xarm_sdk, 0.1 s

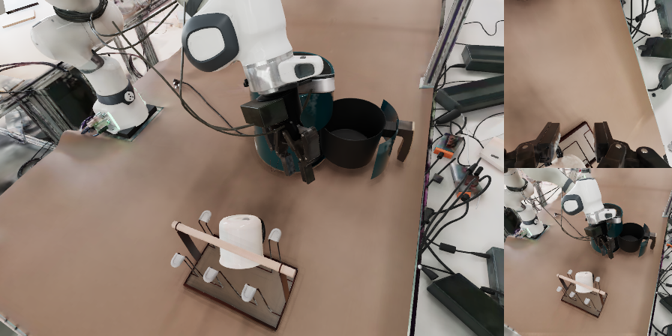R 724 -203 193, 33 -26 -91, 81 -42 41, 37. Camera 831 -556 646, -34 56 -75, 91 39 -12
arm.set_servo_cartesian([724.4, -202.8, 193.5, 155.5, 4.1, 60.5])
arm.set_gripper_position(501)

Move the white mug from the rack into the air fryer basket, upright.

arm.set_servo_cartesian([699.4, -232.1, 188.0, 155.1, 8.2, 64.9])
arm.set_gripper_position(503)
